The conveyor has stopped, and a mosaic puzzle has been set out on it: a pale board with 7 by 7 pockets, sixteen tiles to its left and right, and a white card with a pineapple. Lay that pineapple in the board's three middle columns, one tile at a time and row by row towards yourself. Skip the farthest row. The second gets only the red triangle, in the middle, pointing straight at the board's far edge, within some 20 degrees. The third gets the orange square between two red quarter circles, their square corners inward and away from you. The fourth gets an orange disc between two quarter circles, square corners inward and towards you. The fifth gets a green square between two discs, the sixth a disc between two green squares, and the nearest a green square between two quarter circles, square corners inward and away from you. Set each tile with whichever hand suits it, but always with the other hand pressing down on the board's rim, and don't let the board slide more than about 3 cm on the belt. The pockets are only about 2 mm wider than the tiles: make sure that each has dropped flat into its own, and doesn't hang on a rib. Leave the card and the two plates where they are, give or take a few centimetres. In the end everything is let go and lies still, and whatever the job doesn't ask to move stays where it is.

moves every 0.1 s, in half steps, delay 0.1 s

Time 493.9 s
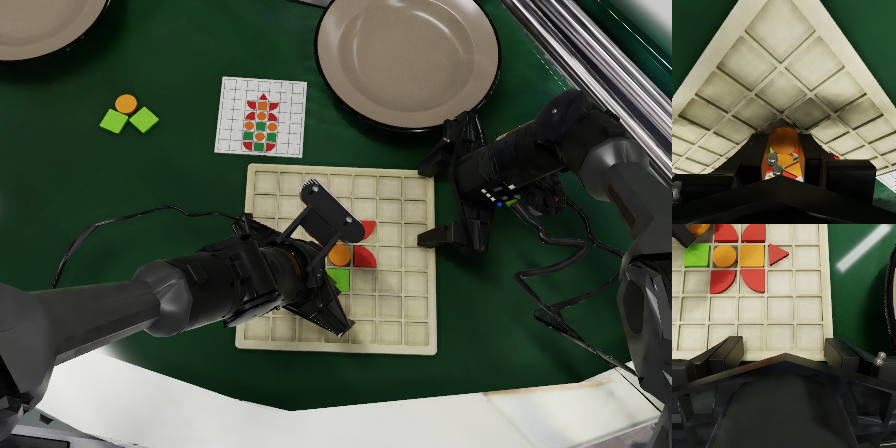C568 R539714340448585503504499600076 L507714318532590530432500573023

R504532481489500495500 L498516498499500504490
R504532481489500495500 L493516495
R504532481489500495500 L491516491
R504532481489500495500 L486516488497502504490
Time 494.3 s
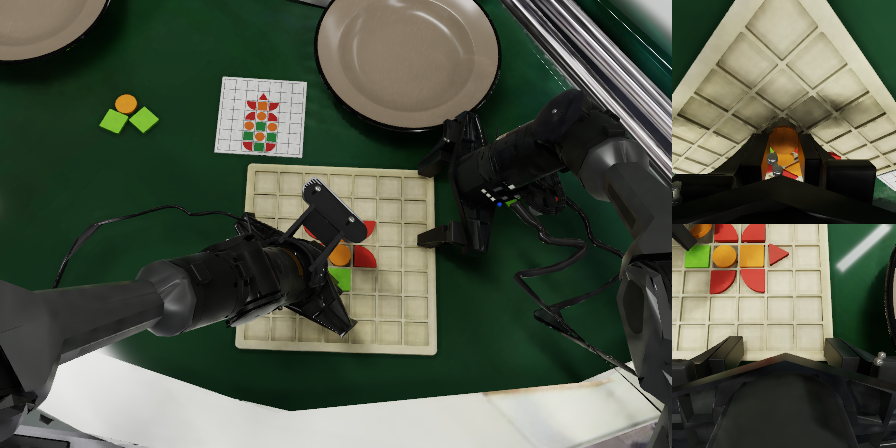C568 R539714340448585503504499600076 L508714318532590531432499573023

R504532481489500495500 L484516486497502504490
R504532481489500495500 L482518482495502505490
R504532481489502495500 L479518481495500505490
R504532481489502495500 L476520473495502507490
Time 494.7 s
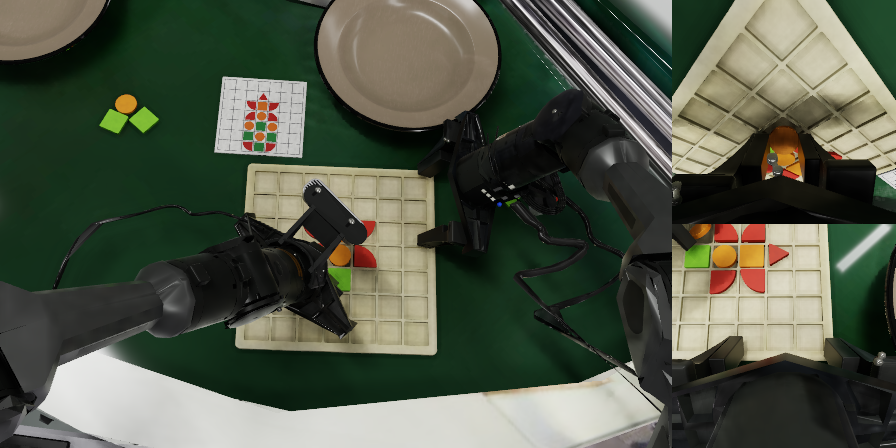C568 R539714340448585503504499600076 L508714318533589531432499574023

R504532481489500495500 L475522467493502509490
R504532481489500495500 L476520471493502509490
R504532481489502495500 L479518477495502509490
R504532481489502495500 L472520484493498509490
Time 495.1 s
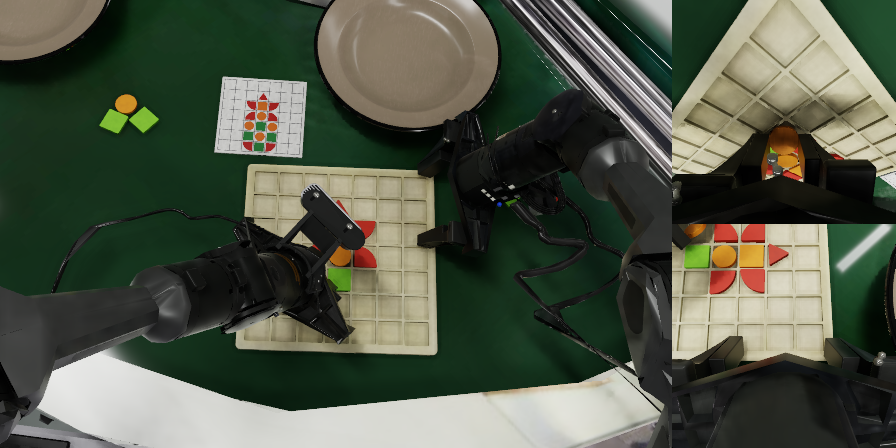C568 R539714340448585503504499600076 L508714317533589531433499574023

R504532481489500495500 L466522490493496509490
R504532481489500495500 L464522491493496509490
R504532481489502495500 L466520490493496509490
R504532481489502495500 L470518490493496509490
R504532481489500495500 L477516491495498509490
R504532481489500495500 L483514492495498507490
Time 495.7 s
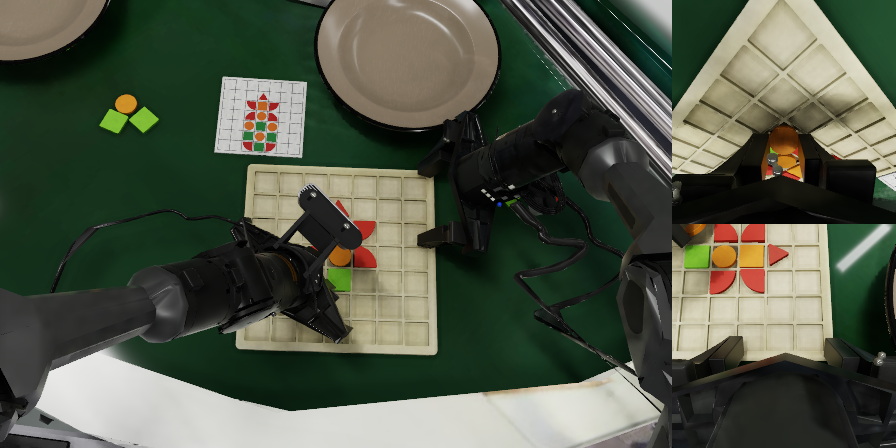C568 R539714340448585503504499600076 L507714317533589531433500574023

R504532481489502495500 L487510492497500506490
R504532481489502495500 L491508493497500504490
R504532481489500495500 L491508495497500504490
R504532481489500495500 L489508495497498504490
R504532481489502495500 L489508495497498504490
R504532481489502495500 L489508495497498504490
R504532481489500495500 L489508495497498504490
R504532481489500495500 L489508495
R504532481489502495500 L491508495
R504532481489502495500 L491508495
R504532481489500495500 L491508495
R504532481489500495500 L491508495
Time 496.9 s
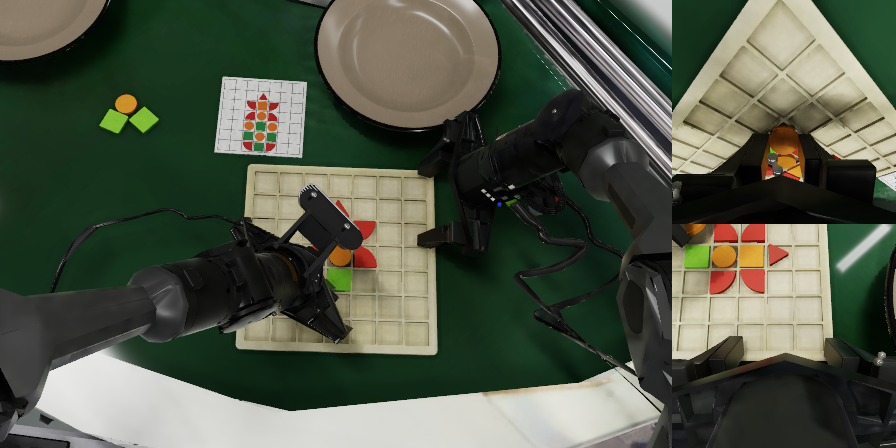C568 R539714340448585503504499600076 L507714317533589530433499574023

R504532481489502495500 L491508495
R504532481489502495500 L492508497
R504532481489500495500 L492508497
R504532481489500495500 L492508497
R504532481489502495500 L492508497
R504532481489502495500 L492508497
R504532481489500495500 L492508497
R504532481489500495500 L492508497
R504532481489502495500 L494508497
R504532481489502495500 L494506497
R504532481489502495500 L494506497
R504532481489500495500 L494506497
R504532481489502495500 L494506497
R504532481489502495500 L494506497498500502514
R504532481489500495500 L496504499500500502509
R504532481489500495500 L498490498502500498500
R504532481489502495500 L504476497503502494500
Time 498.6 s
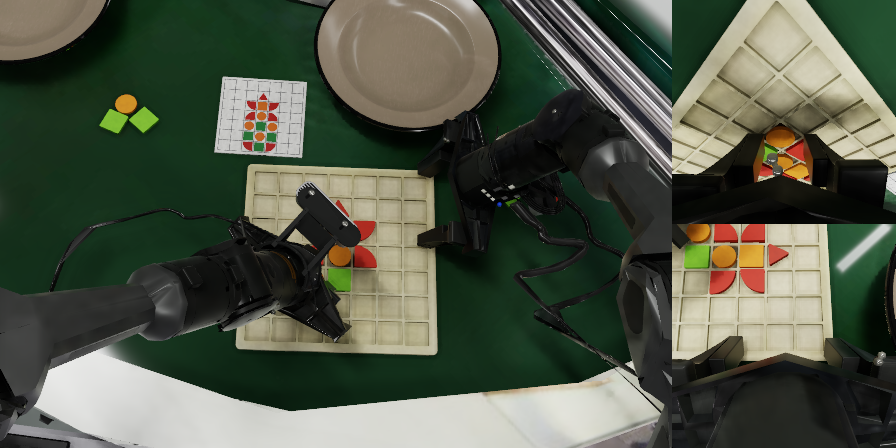C568 R539714340448585503504499600076 L506714317532590530432500573032

R504532481489502495500 L511466505507502491500
R504532481489500495500 L522456513509502489500
R504532481489500495500 L531456520510502485500
R504532481489502495500 L533460522510502485500
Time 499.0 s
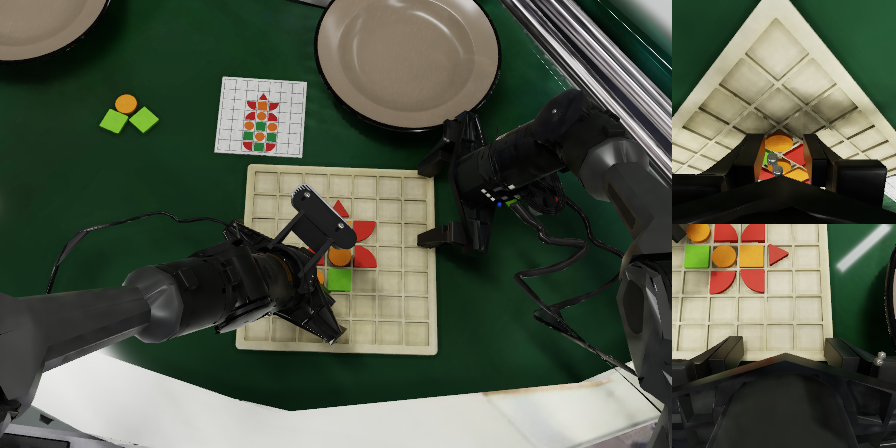C568 R539714340448585503504499600076 L505714316531590530431499573032

R504532481489502495500 L531470520508502487478
R504532481489500495500 L530478516509502489478
R504532481489500495500 L526492515505502493480
R504532481489502495500 L524504513503502496489
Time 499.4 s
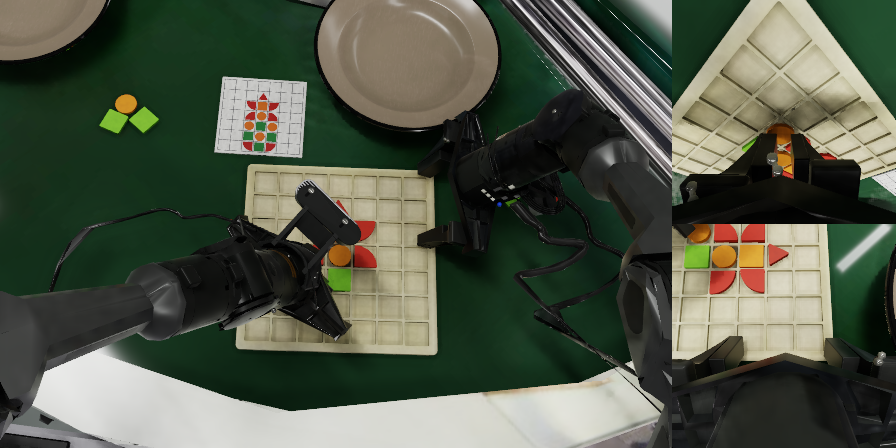C568 R539714340448585503504499600076 L506714317531590530431500572005

R504532481489502495500 L515508508502504498500
R504532481489500495500 L506518501500504500500
R504532481489500495500 L494518501500502502500
R504532481489502495500 L484520502500500502500
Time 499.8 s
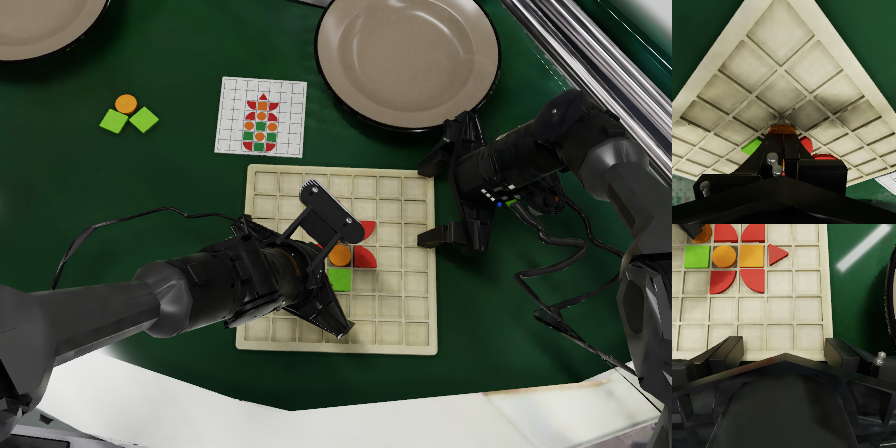C568 R539714340448585503504499600076 L507714317531590530431499573000

R504532481489502495500 L482518502
R504532481489500495500 L482514502500498500500
R504532481489500495500 L480518501498498502500
R504532481489502495500 L480520501
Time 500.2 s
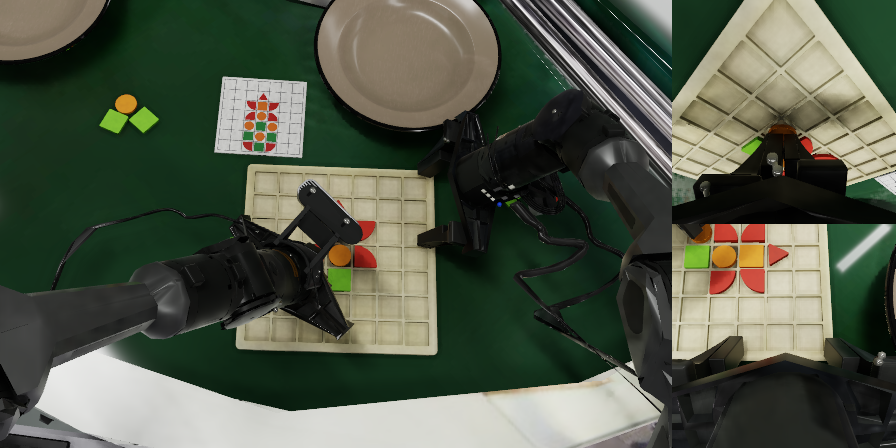C568 R539714340448585503504499600076 L507714317532590530431500573000

R504532481489502495500 L492520487499504506500
R504532481489500495500 L502518471499510506500
R504532481489500495500 L502516467499510506500
R504532481489500495500 L500514468499510504500
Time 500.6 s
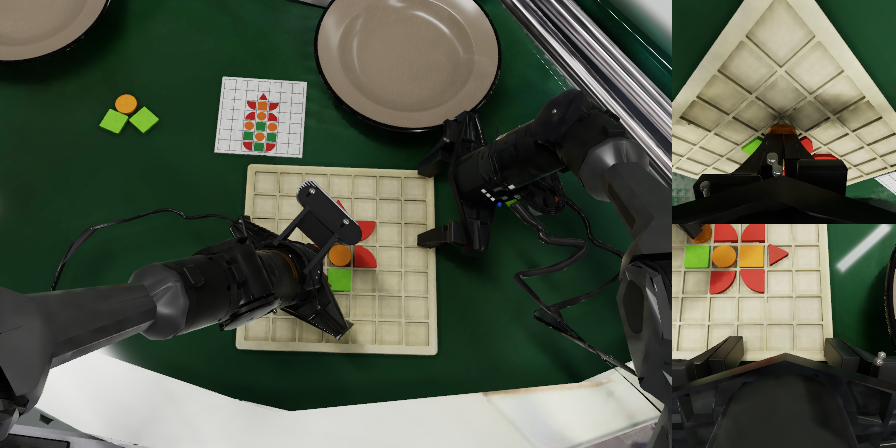C568 R539714340448585503504499600076 L507714317533589531432500573000

R504532481489502495500 L496518470497508506500
R504532481489502495500 L495520474497506506500
R504532481489502495500 L495516478497506504500
R504532481489502495500 L495514480499506504500
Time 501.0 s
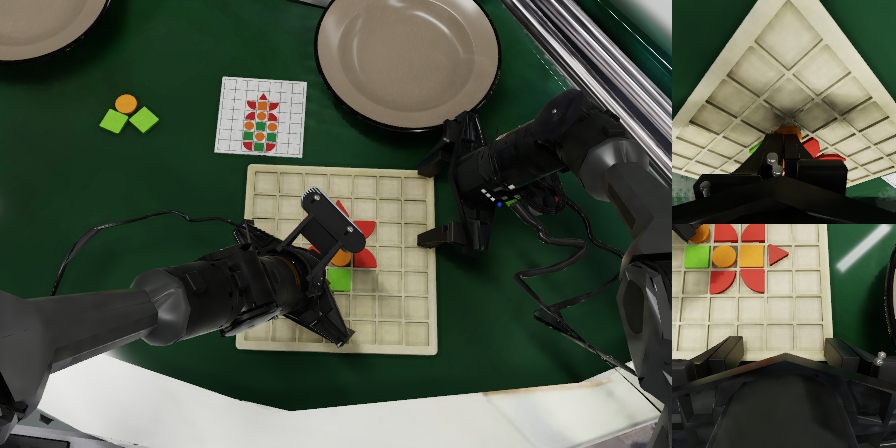C568 R539714340448585503504499600076 L508714316533589530433499574000

R504532481489500495500 L496498486500504500500
R504532481489500495500 L495482491501502496500
R504532481489502495500 L495470493505502493500
R504532481489502495500 L499458494507502489500
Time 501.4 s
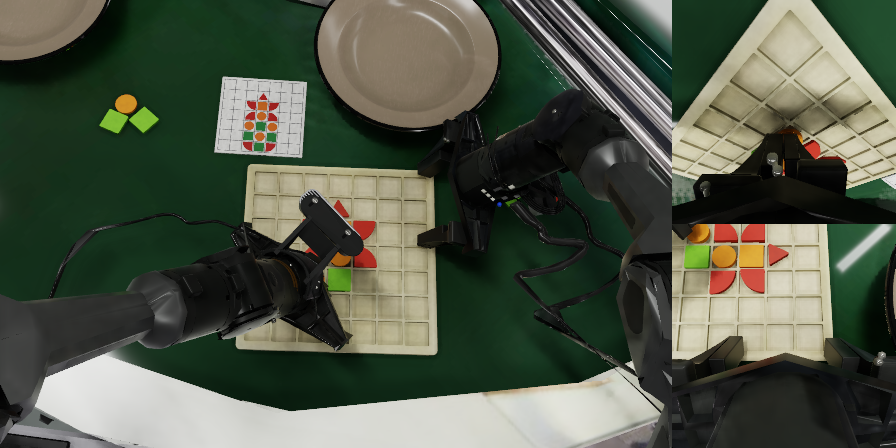C568 R539714340448585503504499600076 L506714314532590529433499575000

R504532481489500495500 L510446503510502485500
R504532481489502495500 L519442506512502482500
R504532481489502495500 L519456508510504485500
R504532481489500495500 L519468506507504489500
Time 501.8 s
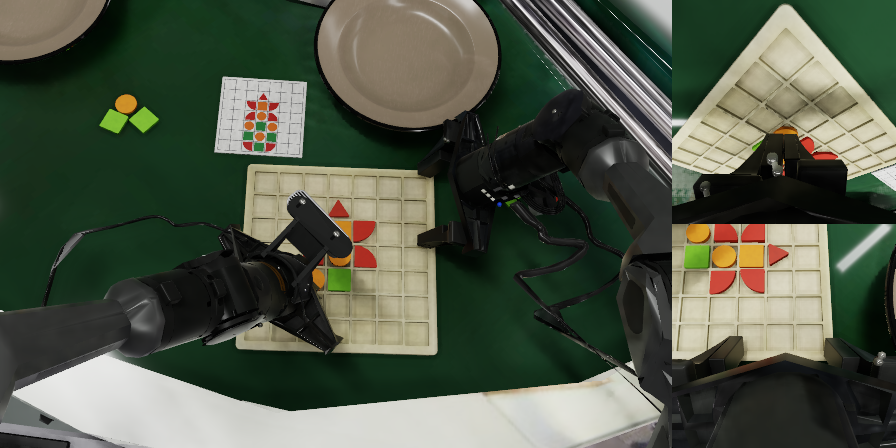C568 R539714340448585503504499600076 L504710313534589531433500574000

R504532481489500495500 L519474508507504489500
R504532481489502495500 L519474508507502489500
R504532481489502495500 L519472510507502489500
R504532481489502495500 L519472510509502489500
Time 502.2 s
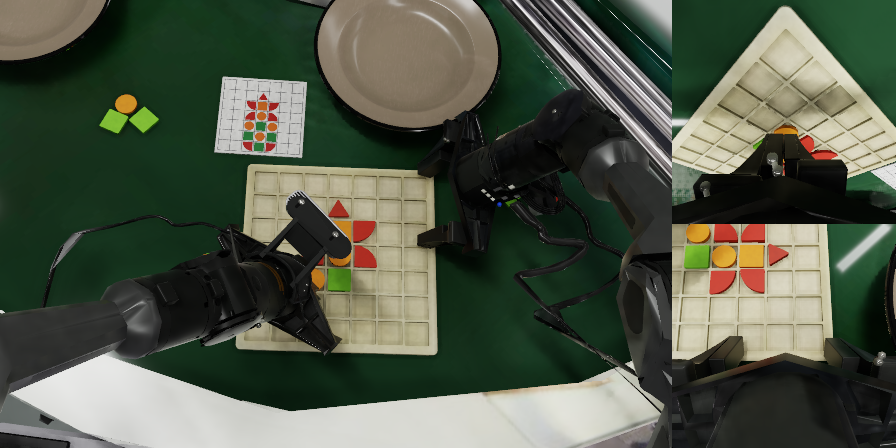C568 R539714340448585503504499600076 L504710313534589530433500574000

R504532481489500495500 L519472510509504489500
R504532481489500495500 L521472507507502489500
R504532481489502495500 L521472507509504489500
R504532481489502495500 L521472509509504489500
